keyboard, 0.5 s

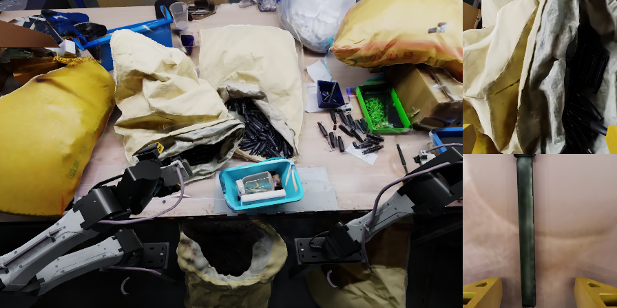R 636 913 397, 0 94 33, 100 0 -1, 45. L -191 679 365, 24 50 83, 40 73 -55, 84. Camera 926, -2 87 50, 100 2 0

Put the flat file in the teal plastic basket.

R> d1 r1 w1 l1 x45 L> x1
